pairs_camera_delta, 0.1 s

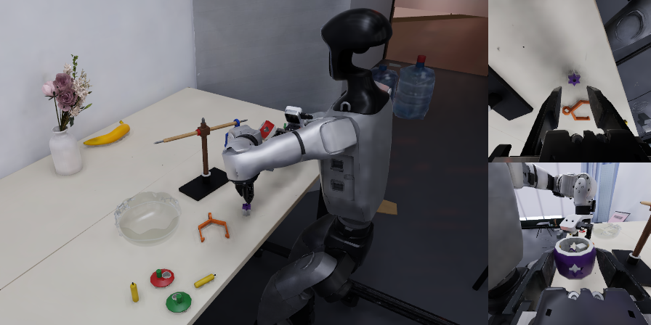R 105 -40 1183, -48 46 -75, -88 -20 44, 60. L 6 89 1113, 5 85 52, 43 45 -78, 38. Camera 718, 0 -85 -52

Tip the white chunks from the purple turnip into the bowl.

R: position x=+0 y=+0 z=+0 rotation rx=+0.0 ry=+0.0 rz=-0.1 grip=-16 | L: position x=+5 y=-19 z=-3 rotation rx=+5.4 ry=+0.9 rz=-5.9 grip=+7
